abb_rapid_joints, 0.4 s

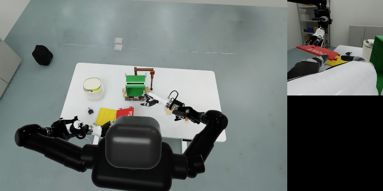R joints 78 -32 -25 86 -23 -6 35, 381 -4 135, -32 95 0, 95 32 2, 24, tips -25 134 201, -32 176 214, -39 127 163, -60 130 156, -82 134 150. L joints -48 69 8 -115 -56 -6 24, 242 129 92, 58 -80 13, -19 -30 -94, 4, tips 28 121 188, 30 163 197, 37 127 148, 58 132 141, 79 136 135. Camera -81 -48 1099, 47 2 -88, 4 -100 -1
T_ROB_R: MoveAbsJ [77.9,-32.3,-24.8,86.0,-22.5,-6.4,35.2], vmax, fine, tool0;
T_ROB_R: g_MoveTo 23.9;
T_ROB_R: Set_thumb [-25.1,134.0,201.0];
T_ROB_R: Set_index [-32.4,176.1,214.3];
T_ROB_R: Set_middle [-38.9,127.3,162.9];
T_ROB_R: Set_ring [-60.4,130.3,156.3];
T_ROB_R: Set_little [-81.5,133.8,150.2];
T_ROB_L: MoveAbsJ [-48.0,69.5,7.8,-115.0,-56.4,-6.0,23.7], vmax, fine, tool0;
T_ROB_L: g_MoveTo 3.9;
T_ROB_L: Set_thumb [28.4,121.1,188.3];
T_ROB_L: Set_index [30.3,163.2,197.2];
T_ROB_L: Set_middle [36.9,126.8,148.0];
T_ROB_L: Set_ring [58.3,132.0,141.4];
T_ROB_L: Set_little [79.5,136.0,134.9];

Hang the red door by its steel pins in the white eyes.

T_ROB_R: MoveAbsJ [76.2,-33.0,-21.2,86.6,-36.2,-16.1,37.9], vmax, fine, tool0;
T_ROB_R: g_MoveTo 22.2;
T_ROB_R: Set_thumb [-25.1,134.0,201.1];
T_ROB_R: Set_ring [-60.3,130.3,156.2];
T_ROB_L: MoveAbsJ [-48.5,71.1,6.8,-115.6,-61.7,-7.2,25.5], vmax, fine, tool0;
T_ROB_L: g_MoveTo 0.0;
